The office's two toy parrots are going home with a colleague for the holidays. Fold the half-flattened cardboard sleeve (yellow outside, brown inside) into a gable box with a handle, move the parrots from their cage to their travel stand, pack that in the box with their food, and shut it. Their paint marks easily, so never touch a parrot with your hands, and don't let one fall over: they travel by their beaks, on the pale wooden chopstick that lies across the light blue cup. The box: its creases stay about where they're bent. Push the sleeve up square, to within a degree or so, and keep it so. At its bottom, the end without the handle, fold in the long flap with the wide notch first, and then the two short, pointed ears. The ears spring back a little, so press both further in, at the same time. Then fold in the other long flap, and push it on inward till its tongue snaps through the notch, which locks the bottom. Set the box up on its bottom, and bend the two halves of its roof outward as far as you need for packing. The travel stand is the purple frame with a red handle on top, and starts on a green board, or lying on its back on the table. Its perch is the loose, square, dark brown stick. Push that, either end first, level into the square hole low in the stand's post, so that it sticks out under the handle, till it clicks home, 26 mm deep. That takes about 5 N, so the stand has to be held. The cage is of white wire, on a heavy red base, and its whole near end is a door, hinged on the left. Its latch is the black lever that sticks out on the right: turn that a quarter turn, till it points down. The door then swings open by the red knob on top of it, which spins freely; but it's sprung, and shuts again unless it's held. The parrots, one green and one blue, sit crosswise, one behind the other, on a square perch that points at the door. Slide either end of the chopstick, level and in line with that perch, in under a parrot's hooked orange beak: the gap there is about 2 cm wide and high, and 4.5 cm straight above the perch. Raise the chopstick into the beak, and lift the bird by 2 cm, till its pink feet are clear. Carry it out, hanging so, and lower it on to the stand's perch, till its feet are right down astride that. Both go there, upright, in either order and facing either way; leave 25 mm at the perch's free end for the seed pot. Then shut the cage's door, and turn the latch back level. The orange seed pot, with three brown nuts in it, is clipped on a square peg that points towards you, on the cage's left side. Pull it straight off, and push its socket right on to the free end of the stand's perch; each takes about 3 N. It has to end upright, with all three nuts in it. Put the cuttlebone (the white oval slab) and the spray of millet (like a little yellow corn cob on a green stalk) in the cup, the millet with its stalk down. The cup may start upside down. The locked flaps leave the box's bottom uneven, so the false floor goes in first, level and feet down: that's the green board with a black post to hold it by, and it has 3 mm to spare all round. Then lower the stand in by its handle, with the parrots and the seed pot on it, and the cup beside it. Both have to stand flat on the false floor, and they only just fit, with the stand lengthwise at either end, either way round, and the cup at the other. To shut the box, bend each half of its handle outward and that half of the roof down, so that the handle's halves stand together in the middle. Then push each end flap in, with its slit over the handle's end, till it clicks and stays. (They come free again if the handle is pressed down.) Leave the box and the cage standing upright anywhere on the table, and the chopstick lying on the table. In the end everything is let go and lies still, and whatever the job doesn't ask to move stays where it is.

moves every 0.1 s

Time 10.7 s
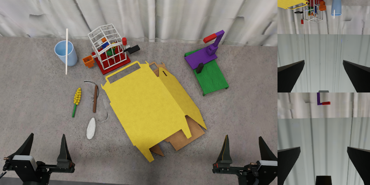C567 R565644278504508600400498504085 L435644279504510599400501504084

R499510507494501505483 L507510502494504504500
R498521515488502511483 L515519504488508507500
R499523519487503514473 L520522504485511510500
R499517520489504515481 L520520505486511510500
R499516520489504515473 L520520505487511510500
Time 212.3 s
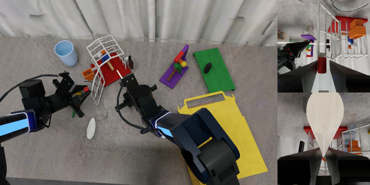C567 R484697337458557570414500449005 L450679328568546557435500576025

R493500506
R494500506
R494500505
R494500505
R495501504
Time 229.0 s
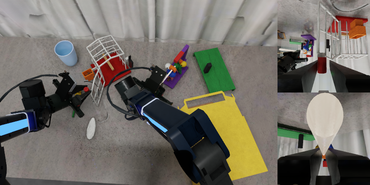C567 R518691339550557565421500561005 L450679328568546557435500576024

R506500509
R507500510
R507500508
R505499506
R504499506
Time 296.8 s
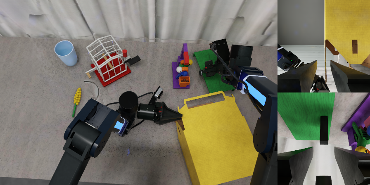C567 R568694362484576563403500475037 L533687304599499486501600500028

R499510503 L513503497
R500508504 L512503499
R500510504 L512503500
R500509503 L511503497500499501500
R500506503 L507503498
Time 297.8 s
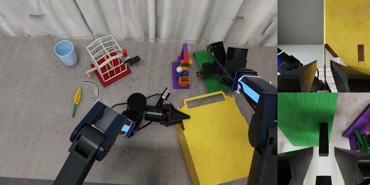C567 R568700364484576562403500475037 L539687302599500486500600500028

R500504502
R501502501
R501502501
R501503501
R501503501
R501503501
R501502501
R501502500
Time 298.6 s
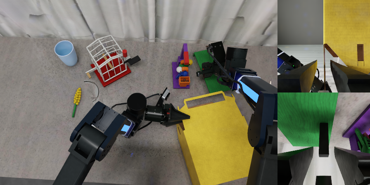C567 R568701365484576563403500475037 L539687302599500487500600500028

R501502500
hold
R501502500
hold
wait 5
R500500500500501500463 L500500500500500500472
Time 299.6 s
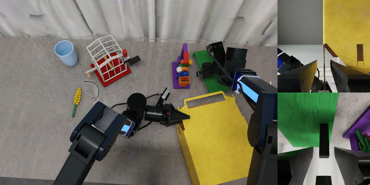C567 R568701365484576563403500476037 L539688302599500487500600500028

R500500500499501500463 L500500500501501500472
R500500500499500500477 L500500500500501500484
R499501499499499500485
R499501499500499500485
R499501499500499500485
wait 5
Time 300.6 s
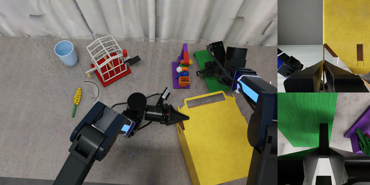C567 R568701365485577563403500476016 L539688303599500486500600500003

hold
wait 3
L487493498502501500498
L474486496504502501498
L473483495505504501498
L474478495507504500498
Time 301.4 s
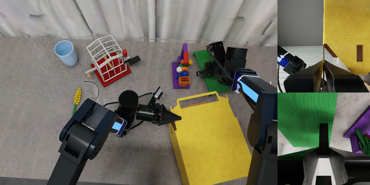C567 R568701365485576563403500476016 L531684302599502485498600502003

L473475493509504500498
L478477490508505500498
L480474488509504500498
L481472484510504501498
L484473484510504500498
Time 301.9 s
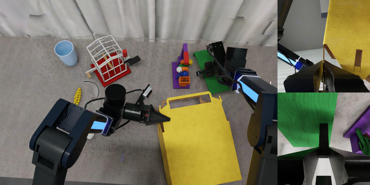C567 R568701365485576563403500476016 L521674298598506481496599511003

L484472488513504500498
L482470490515504501498
L485472491514504501498
L486473495516504501498
L486471501519504501498
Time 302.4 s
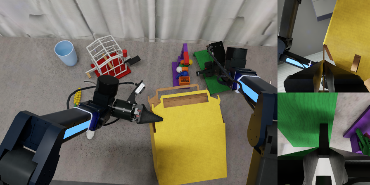C567 R568701365485576563403500476016 L514663294597512479494595529003

L483469506523504501498
L481472508524504501498
R500493498500501500490 L479480510523504502498
R500486496500503500490 L478482513524504501498
R501487488500509500490 L475485514524504501498
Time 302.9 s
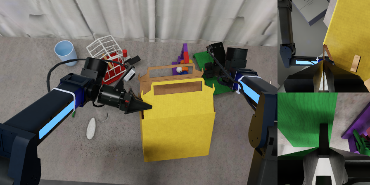C567 R567700362485578561403499477016 L504651302595525482492577563003

R503489484502515500490 L473488515523505500498
R505491483503519499490 L469492513521505500498
R505491484504520499490 L467493511520505499498
R507491490504517499490 L473494508515505499498
R508490488504518500490 L474495508515505499498
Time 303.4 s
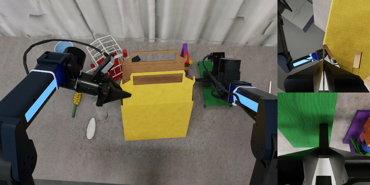C567 R567700351500579561400499500016 L489650310594532486494555583003

R508490482504521500490 L470496509517505499498
R506490490505515499490 L481495504512504498498
R506490490505516499490 L492502495508502498498
R507490485505519499490 L500509490506501498498
R508490479504523499490 L503510488506501498498
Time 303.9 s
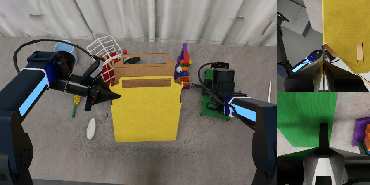C567 R568700340515579559403500525016 L481654310593534488497542591003

R507491478505524499490 L503507490508501498498
R507490477505525499490 L502508486510501500498
R508491477505525499490 L502509482513501501498
R508491480504522499490 L502511478519501502498
R508492482504520498490 L502512475523501503498
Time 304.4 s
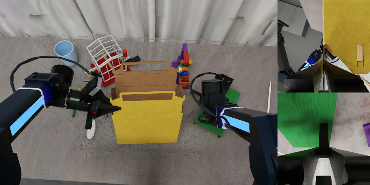C567 R568700328531579552414500551016 L482656301594532492497531595003

R507494487504516498490 L502512476524501504498
R507496491504513498490 L501512479523500504498
R507500497504508498490 L500511480520500503498
R506502501504505498490 L500509481518499503498
R505501503503504498490 L500507481517499502498
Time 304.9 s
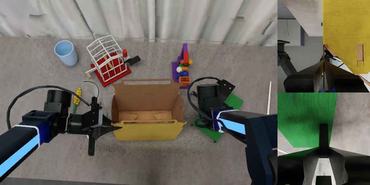C567 R569701324539578549422500563016 L483662288593536503498496600003

R504499502502503499490 L501506481517499502498
R504499501501502499523 L501504489511500502498
R504499500501502499523 L500502498505500502498
R504498501502502499518
R504496502502502499500 L499502500
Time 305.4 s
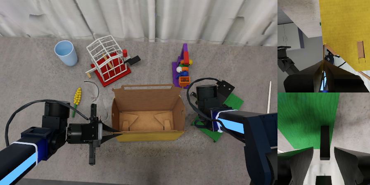C567 R569702323540578548422501563037 L483662284594535507498485599003

R504496503503502499500
R504496503503502499500 L499502500
R504495504503502499500 L499502500
R504495503502502499500 L499502500500499502519
R504495503502502499500 L499501500500499502519
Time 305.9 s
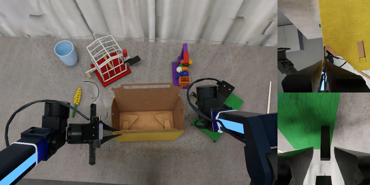C567 R569702323540578548422501563037 L483663284593537509497484599013

R504495504502502499500 L501499499500500500514
R504495504503502499500 L502497498
R503495504503502499500 L502497498
R503495504503502499500 L501497499
R503495504503502499500 L501497499
R502486502503502499500 L494494498
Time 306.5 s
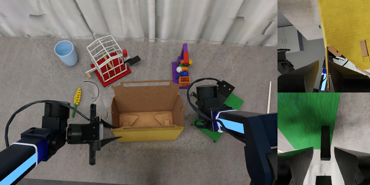C567 R569702323540578548422501563037 L483664284592538509497484599020

R500479500503502499500 L488491497
R500477499503502499500 L487490496
R501481499502502499500 L491489495500502497500
R502484499502502499500 L493490496500502497500
R501485500502502498500 L495490496500502497500
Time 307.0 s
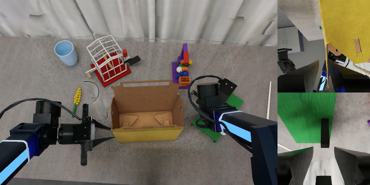C567 R568695322539578548422500563037 L477662284592539509497485599020

R501486500502502498500 L496491497500501497500
R502487500502503498500 L496492497500501497500
R504485502503503498500 L496491498500501496500
R503485502503503498500 L496491498500501496500
R503487503504502499500 L499492498500501496500
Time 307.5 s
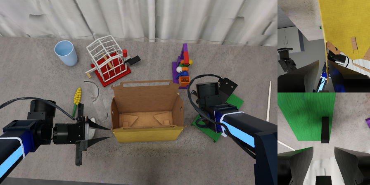C567 R567692320539579548422501563037 L474661283592539509498484599020

R504491504504502499500 L501493498500501497500
R504493504503502498500 L502494498500501497500
R504494504503502498500 L502494499500501497500
R504494504503502498500 L502494499500501497500
R504494504503502498500 L502495499500500497500
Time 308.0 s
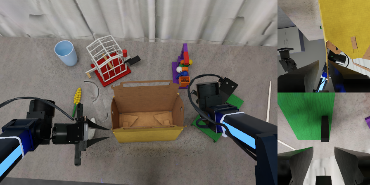C567 R567691320539578548422500563037 L473660283592539508498484599020

R504494504503502498500 L502495499499500497500
R504494504503502498500 L502495499499500497500
R503495503502502499500 L502494499500500497500
R502496502 L502494499500500497500
R501497501 L502494499500500497500
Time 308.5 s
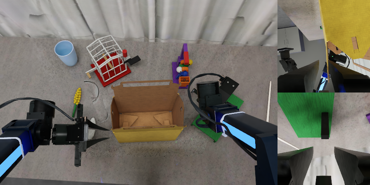C567 R568690321541577549423500564037 L473660283592539508498484599020

R501498500 L502494500499501497500
R501498501 L503494499499501497500
R501498501 L503495499499500497500
R501498500 L502495499500500497500
L502495499500500497500
